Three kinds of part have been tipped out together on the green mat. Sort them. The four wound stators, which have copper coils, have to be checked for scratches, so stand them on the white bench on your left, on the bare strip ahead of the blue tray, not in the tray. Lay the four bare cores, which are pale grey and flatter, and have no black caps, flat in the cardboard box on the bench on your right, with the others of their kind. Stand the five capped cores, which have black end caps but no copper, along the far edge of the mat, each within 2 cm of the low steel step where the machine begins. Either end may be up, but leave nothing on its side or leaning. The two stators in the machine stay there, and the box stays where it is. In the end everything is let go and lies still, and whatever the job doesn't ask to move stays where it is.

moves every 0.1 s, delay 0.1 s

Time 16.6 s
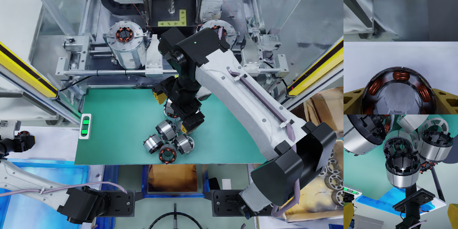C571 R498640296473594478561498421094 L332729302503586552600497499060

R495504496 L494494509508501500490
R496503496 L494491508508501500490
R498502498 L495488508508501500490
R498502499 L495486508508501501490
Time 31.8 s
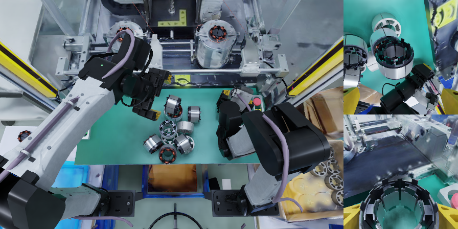C571 R560676331539537584590502457060 L493643312546587519529465589085

hold
R500503504501500499490 L503510501500500501507
R500506508 L506520501500500501507
R500509510 L509528500
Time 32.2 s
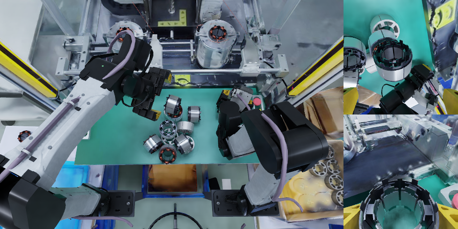C571 R560677332539536584590502457060 L494646313546586521529463588091

R500507510 L508530500
R500503507502500500490 L505520500
R499502506 L504516500
R499503505 L505513501
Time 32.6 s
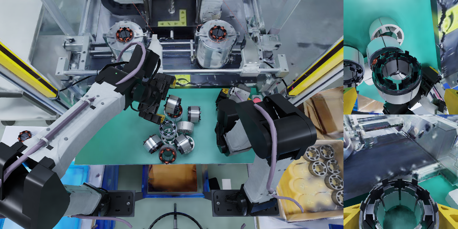C571 R560679335540535584590501457060 L496654313545587520529465589091

R499504504 L505515501
R500502503 L503513500
R499501502 L502510500
R499501501 L503508501
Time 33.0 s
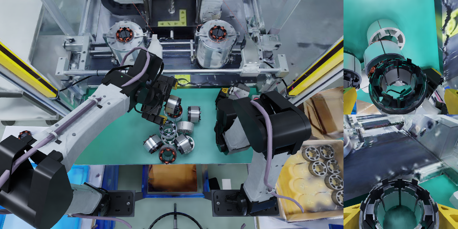C571 R561681336540536584590501456060 L498658313545587520529465589091

R498502500 L503508501
R499503500 L503509500
R499504500 L503509500
R499504500 L502508500
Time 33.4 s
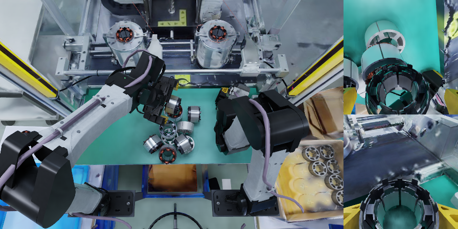C571 R561681336540534585590502456060 L499660314545587520529465589091

R499504499 L501505500
R498504499 L500503499
R499504499
R499504499
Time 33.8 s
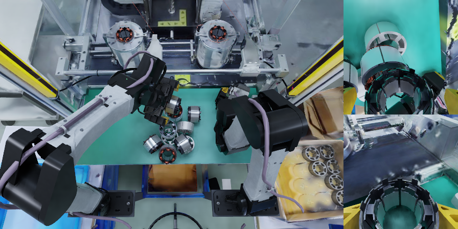C571 R561681336541534585590502456060 L499662314545587520529465589091

R499504499
R499504499
R498504498
R499504498
R499504498499499500514 L500500500500500500460
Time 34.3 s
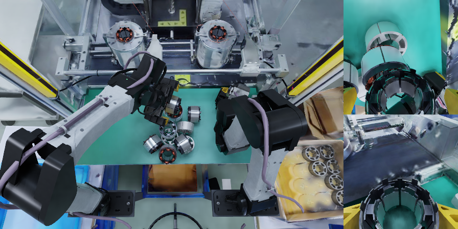C571 R561681336541534585590502456060 L499662314545587520529465589091

R498504498499499500514 L500500500500500500460
R499504498499499500512 L501500500500500500460
R499502499 L500500499500500500460
R499501499 L500500499500500500460
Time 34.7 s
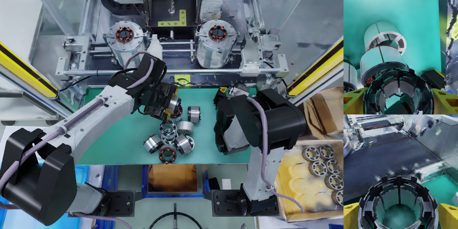C571 R561682336540534585590502456073 L499662314545587520529465589060

R499501499 L500500499500500500460
R494492490501499500500 L502487503502500499490
R490484481503500501500 L504474507504500498490
R488477473502500502500 L503459507504500499490
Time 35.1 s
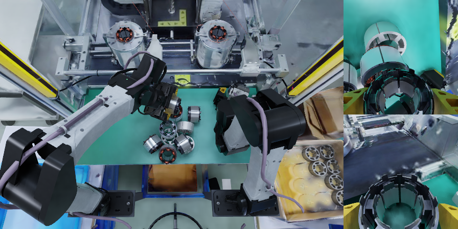C571 R560682335540535585590502457073 L499662314545587519529465589060

R485468472502501503500 L503446508505500498490
R489466478501502504500 L497448512511504503490
R493466484501503505500 L489456511515507508490
R496468489501503506500 L480469507517510513490
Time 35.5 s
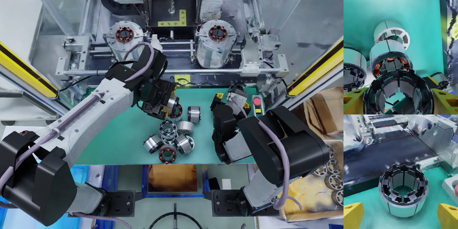C571 R555674327538540584591500459073 L496656312537592516533472590060

R496469490501502506500 L475477507519512516490
R494468493501502507500 L472482508519513518490
R492466496501501508500 L468489504517513520490
R490462499501501509500 L465496502515513522490
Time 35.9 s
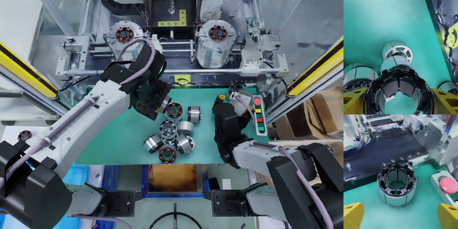C571 R556670322538547580591498458073 L489655312524594523545468583060

R489462500501500509500 L464497503514513523490
R487461499500500510500 L464496507515512522490
R487462498499500511500 L463494510517512522490
R485461497499500512500 L463494513518511522490
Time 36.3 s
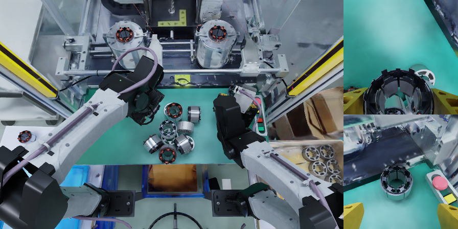C571 R554661319536557574590498457073 L477661311503595530563475574060

R485460496498500513500 L462493514518511522490
R483459493497500515500 L461493515518510522490
R481458492496500517500 L460492515518509523490
R477460489495500520500 L459491516519508523490
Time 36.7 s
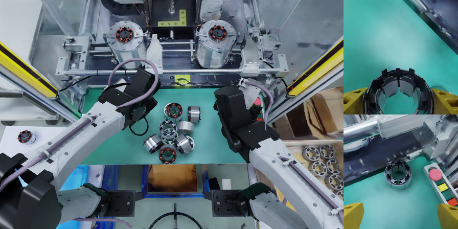C571 R552652315531569565590501456073 L468665313489590543575479563060

R474464485493501522500 L457490517519506523490
R471473482493502524500 L455490516519505523490
R469479481493502525500 L455489515518505523490
R469487478492503526500 L456489513517504523490
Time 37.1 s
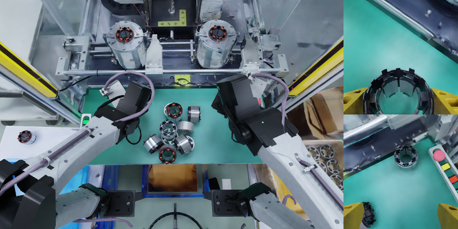C571 R546645308518582554588512454073 L458669316478577559583482553060

R469491476492504526500 L458488512516503522490
R468494474492505526500 L461487511515502520490
R467495474492505526500 L462487509514502519490
R468496473492506527500 L465487509513501517490
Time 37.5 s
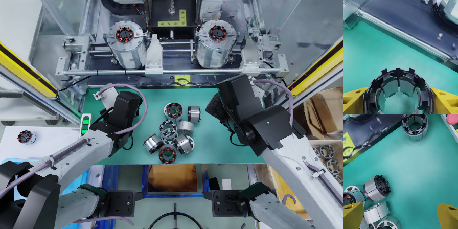C571 R538646300501590543581524447073 L448670319471563572587486547060

R468497473491506527500 L467488508511501516490
R469499470490506526500 L470491507509500515490
R470504467489506525500 L472495506507500514490
R471509465488507524500 L474497505506500513490
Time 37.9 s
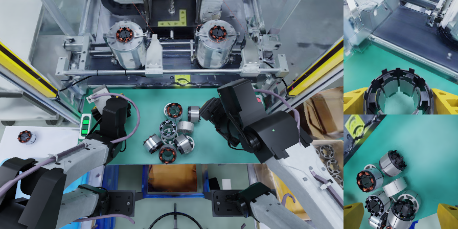C571 R528646293479591536570540440073 L441670322466549580589489544060

R472511465488507524500 L475497506507500512490
R474510469489508523500 L479498508506500511490
R477509471490507521500 L483500508504500509490
R480508475490506518500 L487500508503501507490
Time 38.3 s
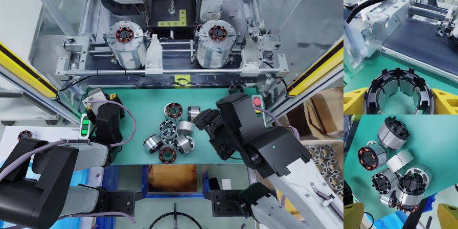C571 R522648286464588531557547433073 L435671323462541583590493544060

R487506482493504512500 L490496507502501505490
R490508488494503507500 L493497508502501504490
R492510491496501504500 L495497511503500503490
R493512492497501503500 L495498512502500502490
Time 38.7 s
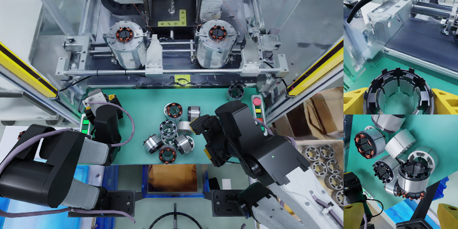C571 R517650282455585528548550427073 L433673324462539584590496543060

R494513492497501502500 L495497512
R495512493497500502500 L496492516505500501490
R496512494 L496491518506500501490
R496512494498500501500 L496490519506499501490
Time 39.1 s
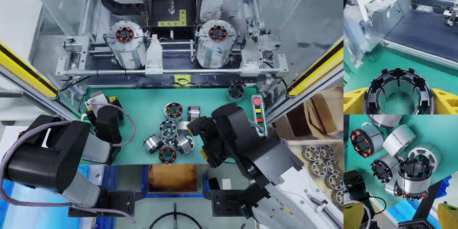C571 R515652282453584528545550426073 L433678324462541583590498543060

R497511493 L496488518506499501490
R498508493 L496485517506499501490
R499506494 L496484515506499501490
R500505494 L496483515506499501490
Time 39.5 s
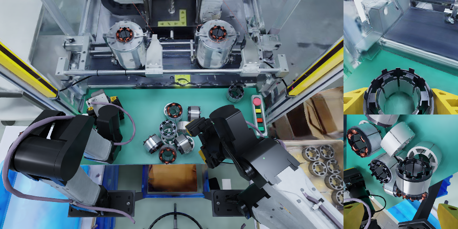C571 R515654282452583527545550426073 L433679324462541583590498543060

R500505495 L496484514506499501490
R500505495 L496484514506499501490
R500504496 L497486511505500501490
R500502498 L498490507503500501490
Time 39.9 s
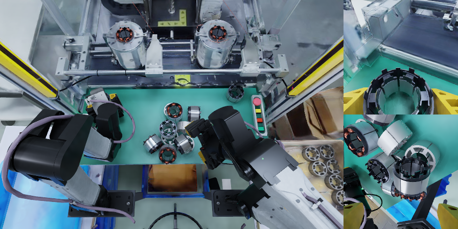C571 R514655281452584526545549425073 L433677327461539583590498543060

L499493504
L501494503
L501495502
L500496502
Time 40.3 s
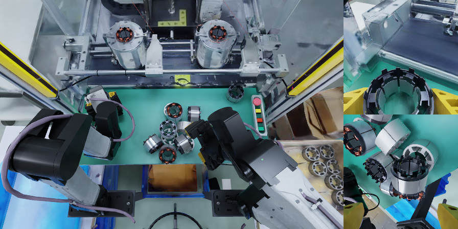C571 R514655280452584526545549425073 L432676328461538584590498543060

L500496501
L500498501
hold
hold
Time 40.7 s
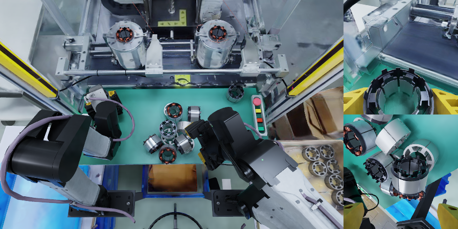C571 R514655280452584526545549425073 L432674328461537584590497543060

hold
R498510502498498503519 L500504503
R496518505496495506519 L500506507
R497518502495495505509 L500507506
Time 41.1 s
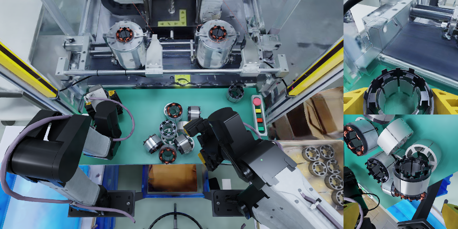C571 R513657282449582527544551426092 L432673330461535585590496543060

R496518501495494504500 L500513505
R495516500496495504500 L500516503497500500490
R495515502497496504500 L500516504496500500490
R497514501497497502500 L500514503497500500490
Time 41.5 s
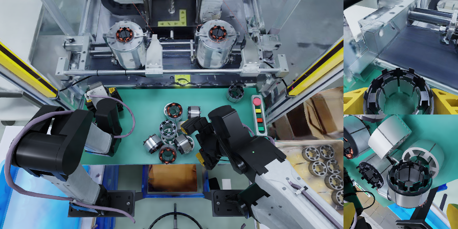C571 R512663282445581521545550426092 L432675332461535585590496543060

R497512501498498501500 L500513502497500500490
R498510501 L500515501496500500490
R498510501 L499514501497500500490
R499507500 L499516500497500500490
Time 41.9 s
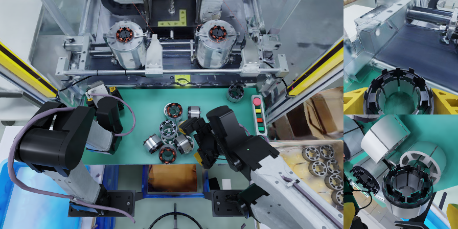C571 R511666283444580520545550426092 L432675334461535585590496543060

R500505500 L500519498497500500490
R500503500 L500517497497500500490
R500503500 L500514497497500500490
R500502499 L500511497497500500490
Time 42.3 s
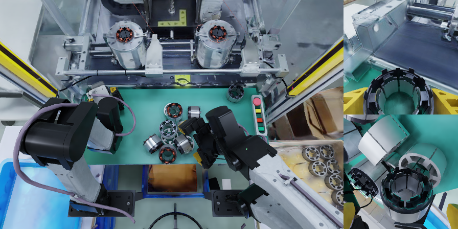C571 R510666283444581520545550426092 L432678334461535585590496543060

R501502499 L500510497
L500510497
L500509498
L500506498
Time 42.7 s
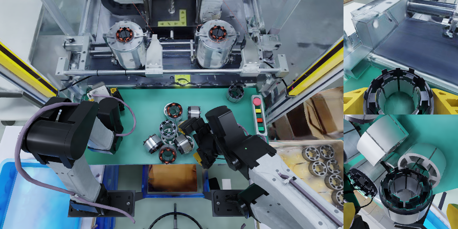C571 R510667283444581519546549426092 L432679333461536585590497543060

L500505498
L500505498
L500505498
R498506501 L500504498
R496511502 L500504498
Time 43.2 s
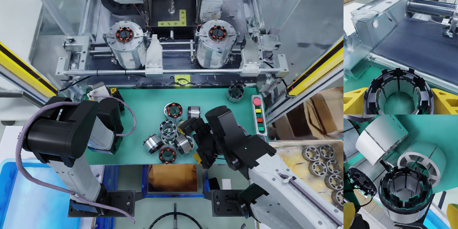C571 R510667283444581519546549426092 L432679333461536585590496543060

R497511502 L500504498
R497510502 L500504498
R496508502 L500504498
R495508502 L500504498
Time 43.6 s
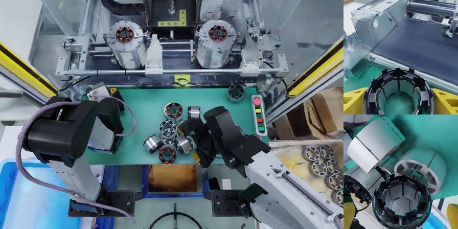C571 R509670284444581519546549426092 L432679333461536585590496543060

R496506501 L500504498
R497506501 L500504498
R496507502 L500504498
R496508502 L500504498
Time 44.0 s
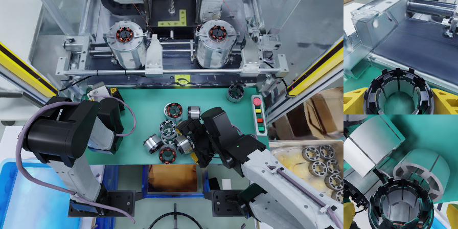C571 R508672284443580518546549426092 L432679333461536585590496543060

R498506502 L500504498
R499504501 L500504498
R500502502 L500504498
L500504498
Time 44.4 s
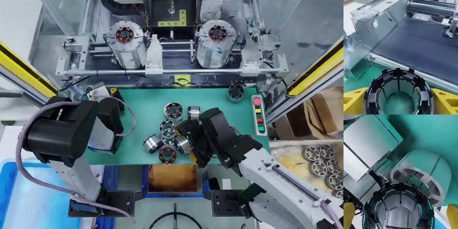C571 R507674284443580517546549426092 L432679333461536585590496543060

L500504498
L500504498
L500504498
L500504498
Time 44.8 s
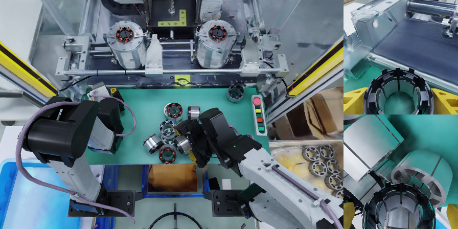C571 R507674284443580518546549426092 L432679333461536585590496543060

L500504498
L500504498
L500504498
R499499500500500500460 L500504498499500500514
